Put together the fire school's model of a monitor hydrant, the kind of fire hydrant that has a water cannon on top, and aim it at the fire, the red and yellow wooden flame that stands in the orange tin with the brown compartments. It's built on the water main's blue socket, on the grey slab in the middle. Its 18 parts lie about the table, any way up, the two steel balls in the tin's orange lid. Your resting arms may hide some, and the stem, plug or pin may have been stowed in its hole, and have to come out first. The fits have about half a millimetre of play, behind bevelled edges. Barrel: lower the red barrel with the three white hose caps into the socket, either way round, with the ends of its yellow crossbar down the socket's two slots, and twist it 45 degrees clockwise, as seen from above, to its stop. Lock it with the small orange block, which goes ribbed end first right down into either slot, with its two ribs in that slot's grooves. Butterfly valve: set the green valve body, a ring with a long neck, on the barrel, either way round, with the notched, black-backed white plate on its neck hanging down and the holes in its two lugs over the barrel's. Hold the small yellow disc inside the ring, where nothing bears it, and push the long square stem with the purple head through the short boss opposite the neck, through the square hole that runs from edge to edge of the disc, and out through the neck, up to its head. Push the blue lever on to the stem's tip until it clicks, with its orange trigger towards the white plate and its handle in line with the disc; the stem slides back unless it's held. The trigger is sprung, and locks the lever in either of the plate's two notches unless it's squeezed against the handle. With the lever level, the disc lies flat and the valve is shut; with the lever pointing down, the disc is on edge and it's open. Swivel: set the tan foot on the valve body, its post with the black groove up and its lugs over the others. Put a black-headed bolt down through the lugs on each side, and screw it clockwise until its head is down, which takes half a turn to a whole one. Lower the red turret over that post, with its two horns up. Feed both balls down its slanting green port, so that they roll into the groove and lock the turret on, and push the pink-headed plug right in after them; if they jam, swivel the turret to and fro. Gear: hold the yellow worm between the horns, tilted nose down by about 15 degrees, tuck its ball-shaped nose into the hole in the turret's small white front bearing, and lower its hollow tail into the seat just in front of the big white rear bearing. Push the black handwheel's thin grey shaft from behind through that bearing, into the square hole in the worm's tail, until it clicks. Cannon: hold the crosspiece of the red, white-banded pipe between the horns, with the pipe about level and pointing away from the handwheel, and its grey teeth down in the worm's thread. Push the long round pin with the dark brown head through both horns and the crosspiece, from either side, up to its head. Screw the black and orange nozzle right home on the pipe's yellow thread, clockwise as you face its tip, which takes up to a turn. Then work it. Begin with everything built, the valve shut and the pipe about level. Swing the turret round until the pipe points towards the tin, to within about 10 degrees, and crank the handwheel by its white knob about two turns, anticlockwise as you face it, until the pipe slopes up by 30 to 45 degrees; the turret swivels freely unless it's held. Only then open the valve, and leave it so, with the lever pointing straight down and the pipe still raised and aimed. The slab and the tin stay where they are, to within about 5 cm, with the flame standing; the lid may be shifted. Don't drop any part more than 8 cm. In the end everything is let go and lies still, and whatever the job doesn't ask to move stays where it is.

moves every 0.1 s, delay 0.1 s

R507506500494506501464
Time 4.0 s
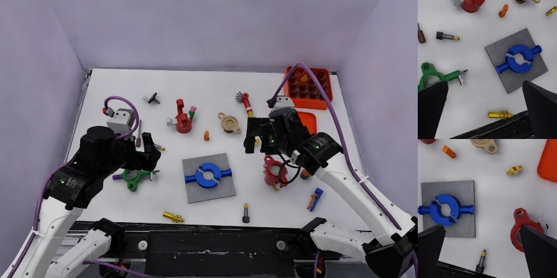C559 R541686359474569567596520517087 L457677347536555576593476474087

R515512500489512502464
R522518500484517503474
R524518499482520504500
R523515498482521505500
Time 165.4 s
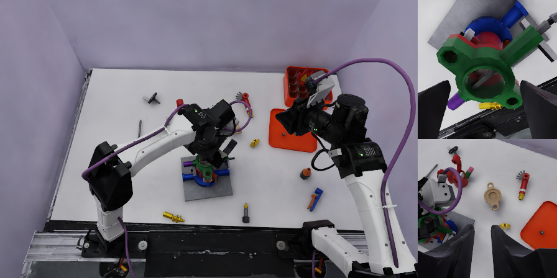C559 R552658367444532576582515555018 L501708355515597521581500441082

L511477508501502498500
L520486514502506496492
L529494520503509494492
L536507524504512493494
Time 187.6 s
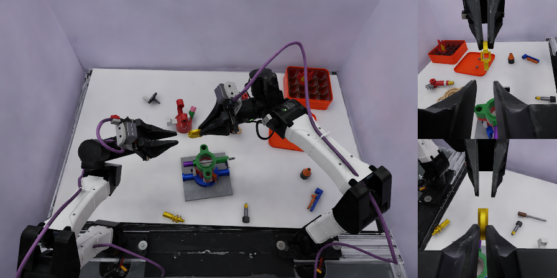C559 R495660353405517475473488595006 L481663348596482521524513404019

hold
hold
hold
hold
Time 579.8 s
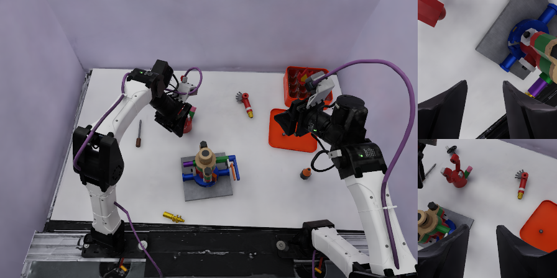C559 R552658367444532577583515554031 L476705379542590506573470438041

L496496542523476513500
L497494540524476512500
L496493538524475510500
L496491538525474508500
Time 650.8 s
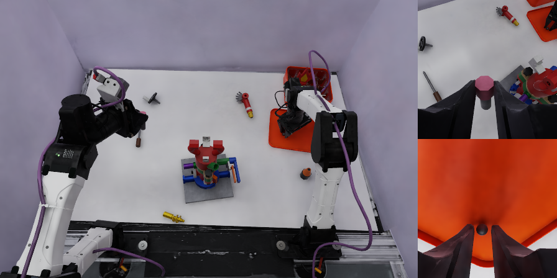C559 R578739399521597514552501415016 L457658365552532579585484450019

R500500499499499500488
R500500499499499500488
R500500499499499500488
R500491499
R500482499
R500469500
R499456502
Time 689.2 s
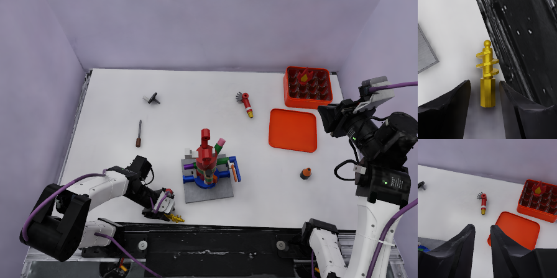C559 R575642361467512594594508532017 L473737315575560473467499406033

L501504497
L501503497
L500502499
hold
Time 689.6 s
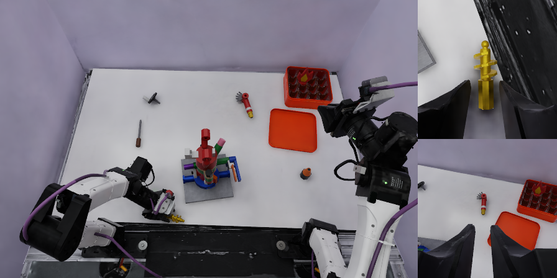C559 R575642361467512594594508532017 L473738314575560472466499406033

hold
L500500500500500500467
L500500500500500500467
L500500500500500500479
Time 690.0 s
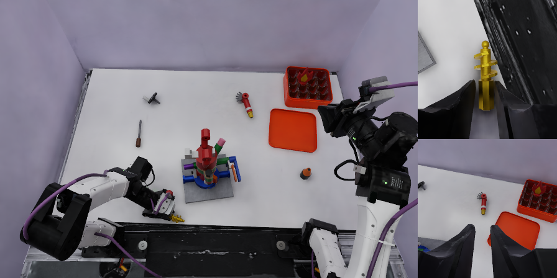C559 R575642361467512594594508532017 L473738315575560472466499406019

L500500499500500500484
L500500500500500500485
L500500500500500500485
L500491499
L500482499
L500468499
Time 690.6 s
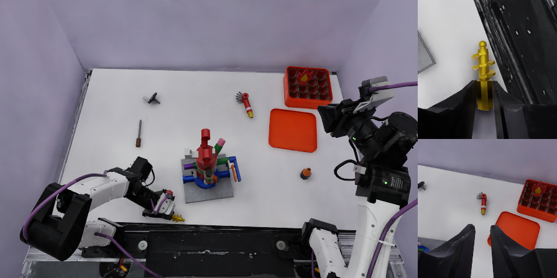C559 R575642361467512594594508532017 L473738315575560472466499406017

L501457501
L501465501
L499479497
L498492493496500502490
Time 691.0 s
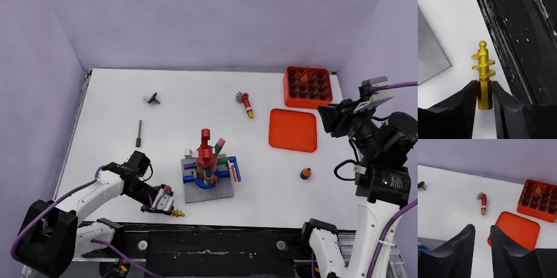C559 R575642361467512594594508532017 L473728316576560474466503406017

L499495496497500501490
L500495499
L500495501
L501495502
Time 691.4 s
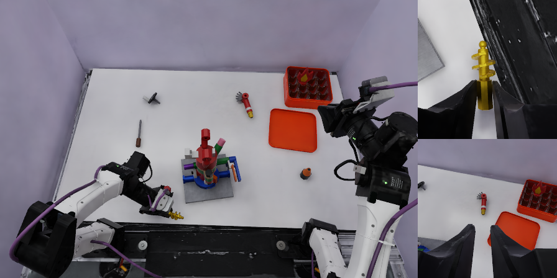C559 R575642361467512594594508532017 L473728314575560472466499406017

L501495503
L501496503
L501498501
hold
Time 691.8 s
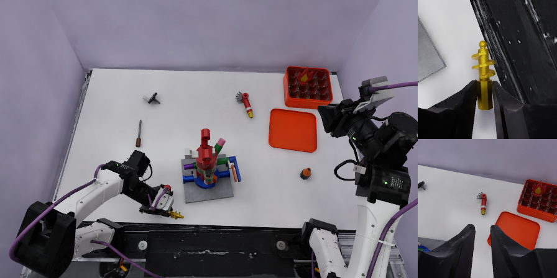C559 R575642361467512594594508532017 L473727314575560472466499406017

hold
hold
hold
hold
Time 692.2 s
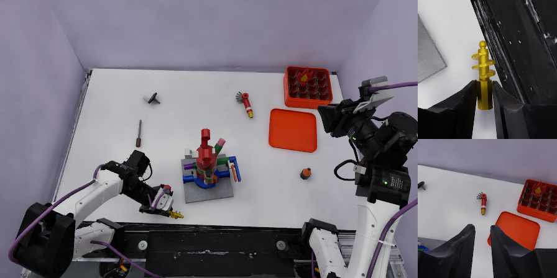C559 R575642361467512594594508532017 L473727314575560472466499406017

L500487502
L501474503
L501456509500499502490
L500446513499499504490
L498443515497497508490
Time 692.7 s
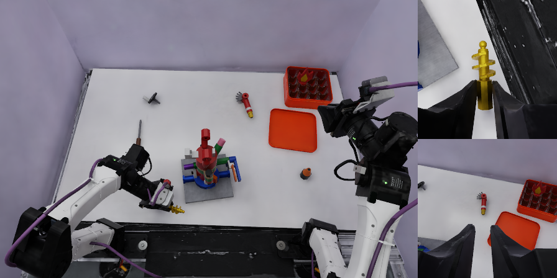C559 R575642361467512594594508532017 L474718318576560474466503406017

L495445516494496512490
L493450519493494516490
L493453521492493518490
L495457524493490520490
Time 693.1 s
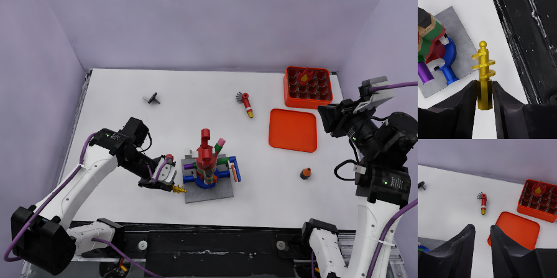C559 R575642361467512594594508532017 L476696327574564478469503405017

L497458527494489521490
L501465529496486522490
L503471532497483522490
L506485529497481521490
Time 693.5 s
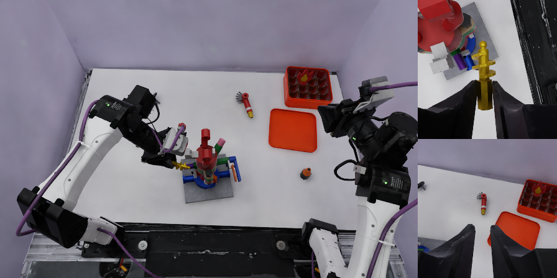C559 R575642361467512594594508532017 L479681336568572483476500403017

L508495529498480519490
L509507526500481516490
L511514524501482514490
L513518523503485510490
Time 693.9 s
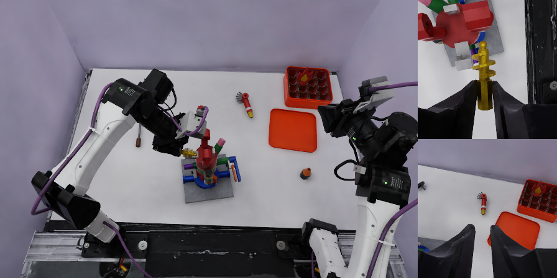C559 R575642361467512594594508532017 L484676343557582490492493401017

L514518524505488507490
L514518524506490505490
L510517521505492504490
L509518518504495504490
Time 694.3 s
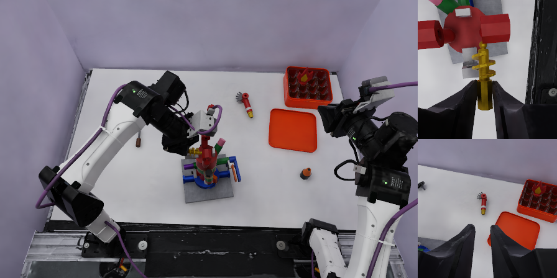C559 R575642361467512594594508532017 L488679346553585495501494400017

L508517517504496503490
L507517515504497503490
L507517514504498503490
L507516514504498503490
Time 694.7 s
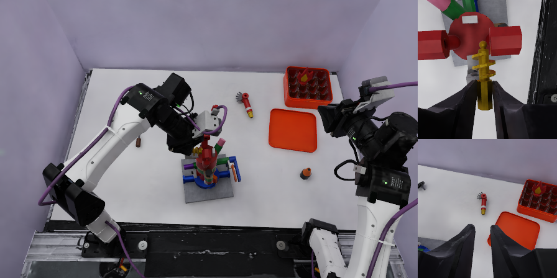C559 R575642361467512594594508532017 L490682348553585497504494400017

L507516514503498503490
L506515513503498503490
L504513512503498503490
L502512511503498503490
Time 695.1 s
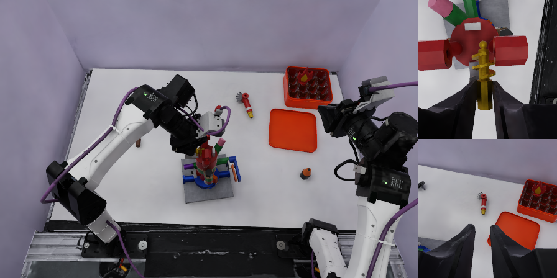C559 R575642361467512594594508532017 L492684349553585497504495400017

L500510511503498503490
L500510510503499503490
L500510510503499503490
L500510510503499503490
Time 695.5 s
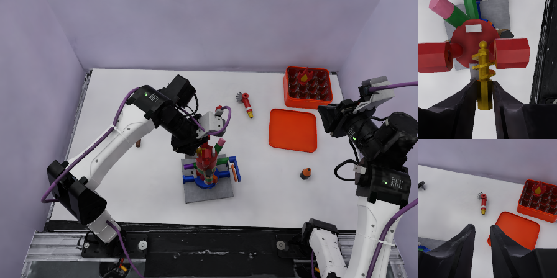C559 R575642361467512594594508532017 L493684349553585498504495400017

L500509509503499502490
L500506507502499502490
L500502504
hold
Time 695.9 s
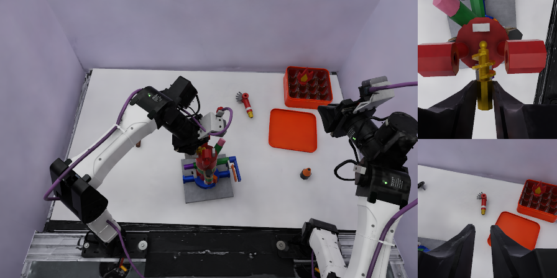C559 R575642361467512594594508532017 L492687351550586500506496400017

hold
L500498499
L500498499
L500498499
L500498499
L500498499
L500498499
L500498499
L500498499
L502498499
L505497498500500498490
L504497498
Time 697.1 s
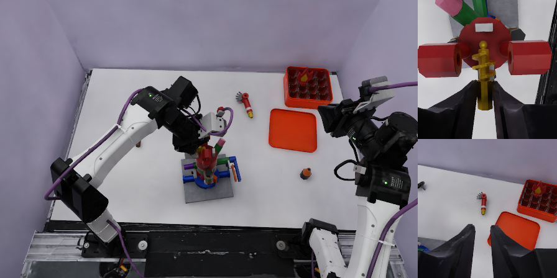C559 R575642361467512594594508532017 L492687351550587500506497400017

L504497499
L503497500
L503497500
L502497500
L502497500
L502498500
L502498500
